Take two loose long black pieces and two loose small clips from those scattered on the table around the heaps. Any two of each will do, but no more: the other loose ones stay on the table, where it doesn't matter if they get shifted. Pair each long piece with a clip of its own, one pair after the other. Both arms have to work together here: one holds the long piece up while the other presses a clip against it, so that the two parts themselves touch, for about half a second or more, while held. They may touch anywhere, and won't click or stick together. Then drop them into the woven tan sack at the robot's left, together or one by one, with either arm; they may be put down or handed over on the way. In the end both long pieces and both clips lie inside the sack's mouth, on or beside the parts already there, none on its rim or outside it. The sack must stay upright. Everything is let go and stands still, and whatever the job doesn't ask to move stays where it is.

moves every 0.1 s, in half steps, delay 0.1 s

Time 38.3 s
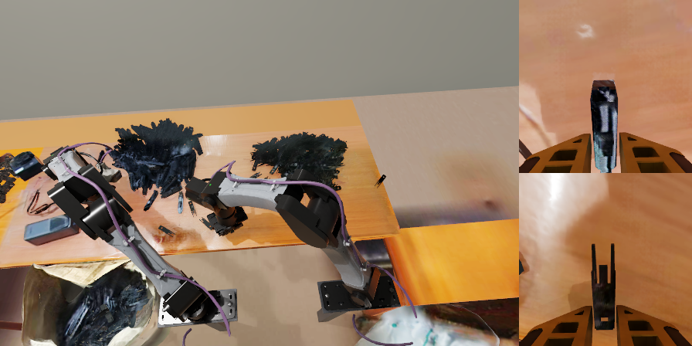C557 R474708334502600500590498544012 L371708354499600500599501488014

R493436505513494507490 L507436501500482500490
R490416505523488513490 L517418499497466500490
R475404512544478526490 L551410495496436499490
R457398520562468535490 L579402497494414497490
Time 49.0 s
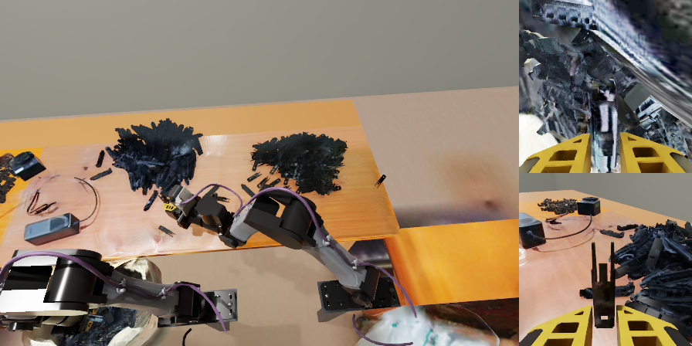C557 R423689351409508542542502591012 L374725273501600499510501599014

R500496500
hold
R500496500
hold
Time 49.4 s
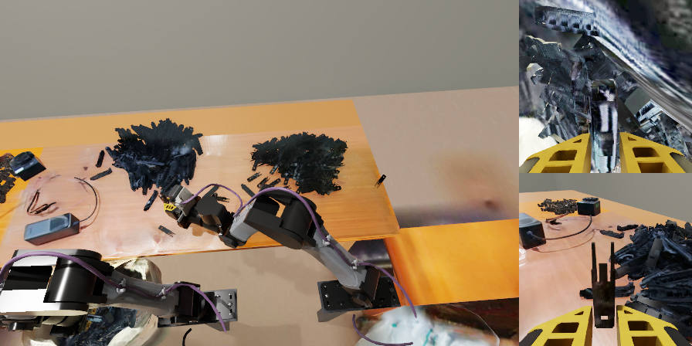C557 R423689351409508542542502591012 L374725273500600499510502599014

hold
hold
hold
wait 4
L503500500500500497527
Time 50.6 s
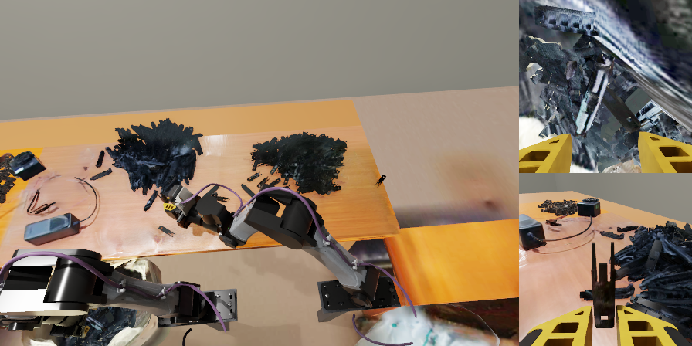C557 R423689351409507542542502591012 L374725273500600499510502599039

hold
L501478501
L501454501
L501400501501502499500
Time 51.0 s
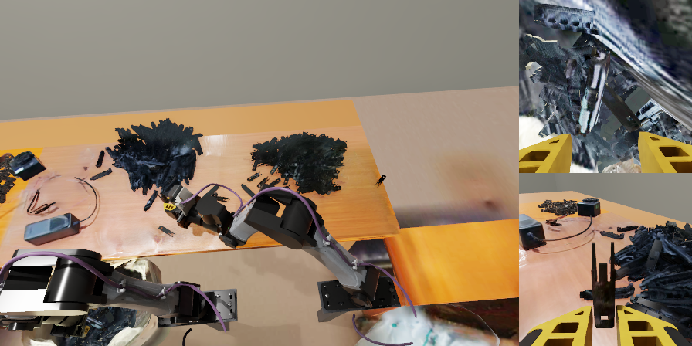C557 R423689351409507542542502591012 L375725273501600499510501599039

L490344502500506503500
L491308522499512507500
L508304542500516503500
L551350587500520494500
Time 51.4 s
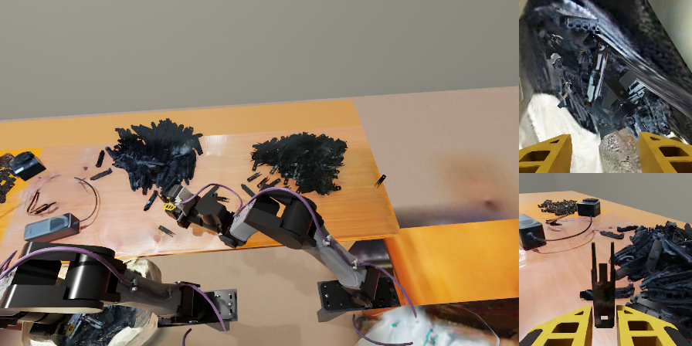C557 R423689351409507542542502591012 L372705273499600498511502599039

L576392621501522487500
L590434645499520486500
L583452649498514490500
L576462648498508496500
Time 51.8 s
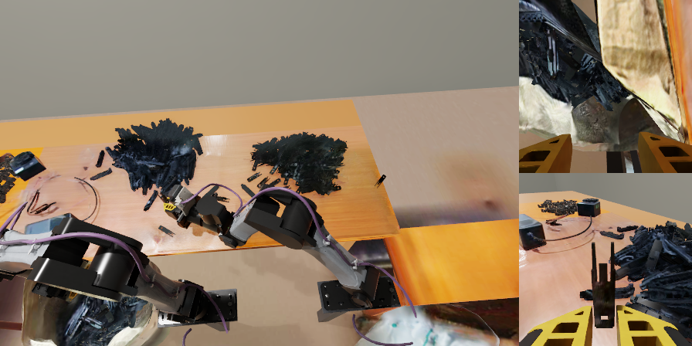C557 R423689351409507542542502591012 L381691293504600498528501596039

L572466647500504500500
L566464647501502501500
L560462650503502503500
L559466655503502503500
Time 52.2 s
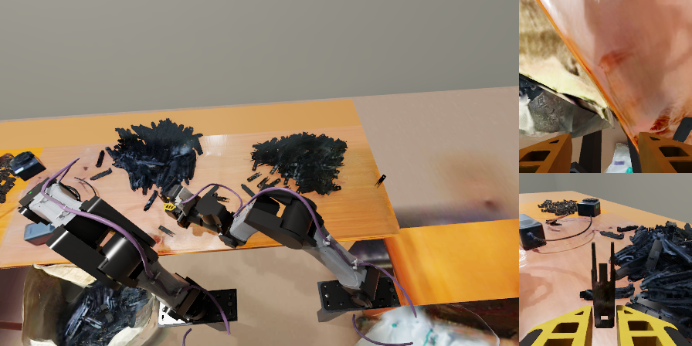C557 R423689351409507542542502591012 L393689318505600495540503592039

L565480654501502496500
L574486633500496494500
L579486613500490494500
L587486571500486497500
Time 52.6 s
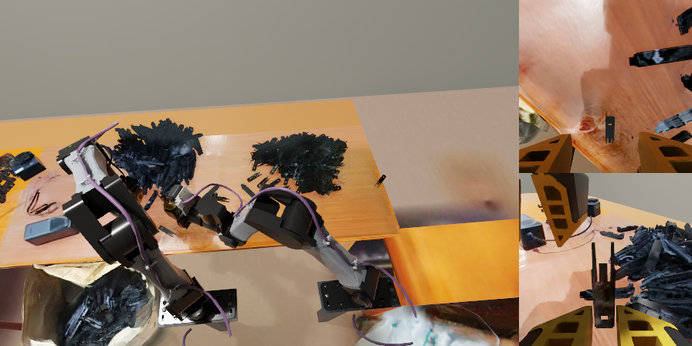C557 R423689351409507542542502591012 L404687343504600494547503588039

L588488546500486497500
L580490516500488497500
L573492497501488499500
L555488488504490498500
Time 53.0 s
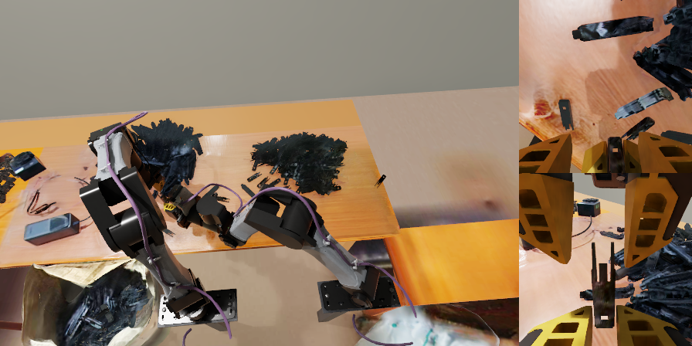C557 R423689351409507542542502591012 L417688350505600492545505589039

L539478493510492501500
L520476505511492502500
L512480508511494502500
L508482512511496502500
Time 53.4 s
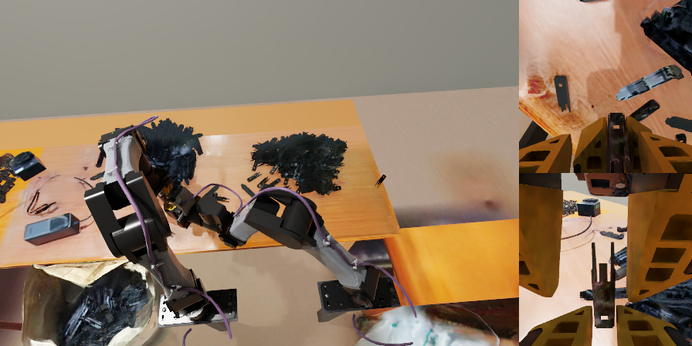C557 R423689351409507542542502591012 L422688347506599490543506590039

L506482511511498502500
L505482513511498502500
L505482513511498502500
L505484513510498501500
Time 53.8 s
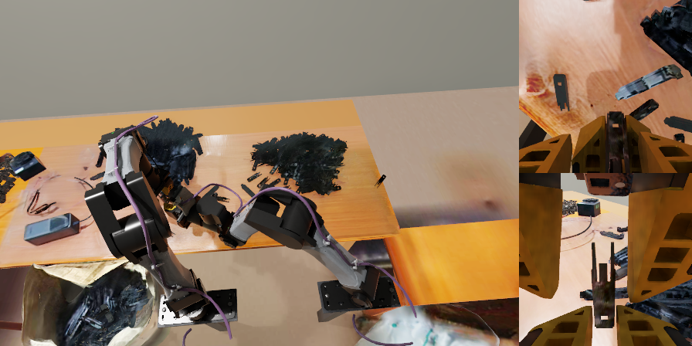C557 R423689351409507542542502591012 L423687347506599491542506591039

L503490508507500501500
L500496506
hold
hold
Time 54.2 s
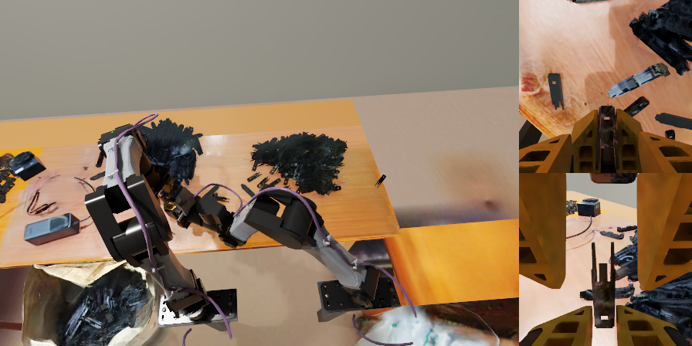C557 R423689351409507542542502591012 L423686348506600495542502591039

hold
hold
L500500500500500500461
L500500500500500500461
L500500500500500500482
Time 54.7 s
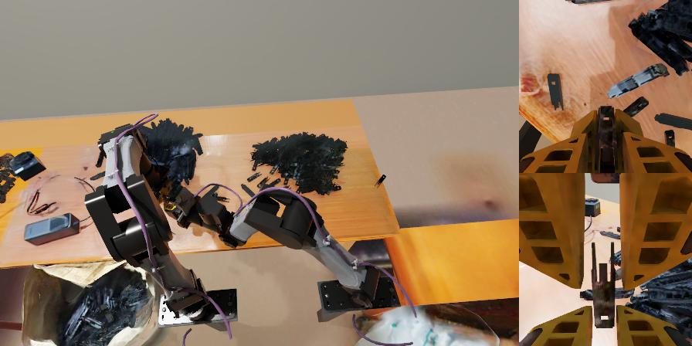C557 R423689351409507542542502591012 L423686348506600495541502591015

L499500499499500501490
L499500499499500501490
L499500499500500500490
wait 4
R500500500500500500529
R499500501500500500529
R499500501500500500522
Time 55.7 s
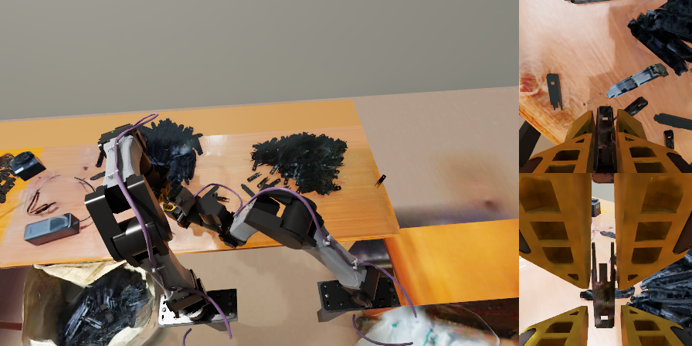C557 R423689351409507542542503591028 L423686348506600495541502591011

hold
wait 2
R522498491 L483498504
R543496480 L464496507
R580488463495500485500 L433494490
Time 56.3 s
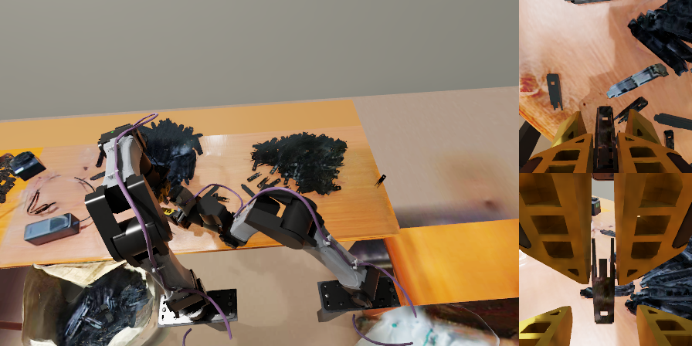C557 R425690350410510542542503591039 L423686348506600495541502591011

R600466453489500476500 L407496472
R611450450484500464500 L402508424499498507490
R612454448480500454500 L405514388499496516490
R607490451476500446500 L415516362503494527490
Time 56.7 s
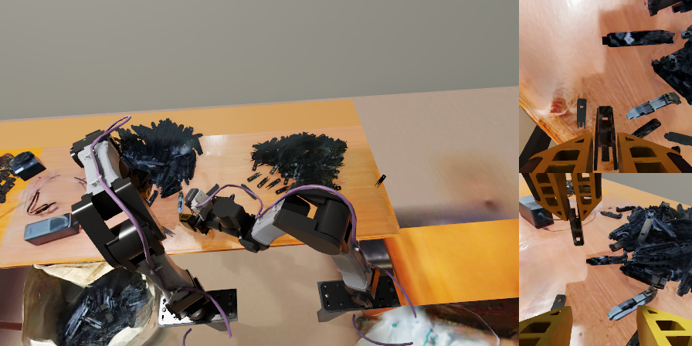C557 R441682343411521541542502591039 L409685342505600498536500593012

R608530450472500436500 L412504359510494539490
R593562458473500437500 L404498365513494548490
R582572464475500442500 L398502369514494550490
R558570475481500456500 L394508367509492549490
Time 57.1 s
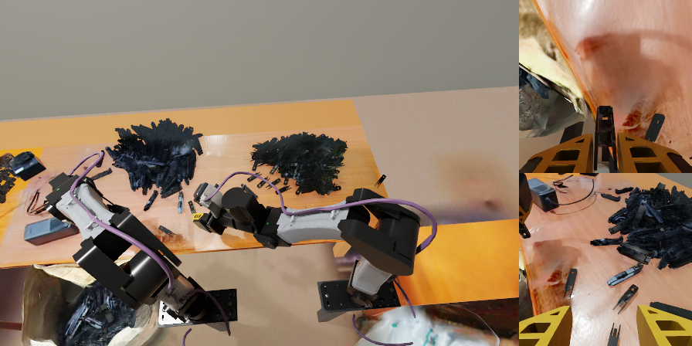C557 R454674337417540538543502590039 L399687316491600503526500597012

R539560484487500469500 L391508367508494551490
R522544491491500481500 L394528376507496552490
R514530494495500487500 L396546383505496554490
R510522495497500492500 L412588419504498555490
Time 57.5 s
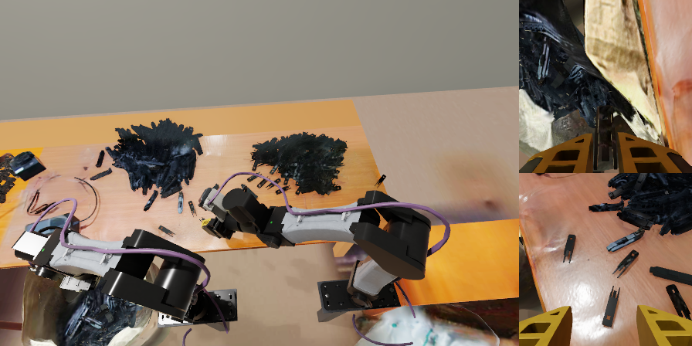C557 R459680335423553536543502590039 L387692292471596503513500599012

R508518497498500493500 L417612451504498558490
R507516498498500493500 L427616485504502552490
R506512497 L426604500505502548490
R503510500 L421564503505500545490
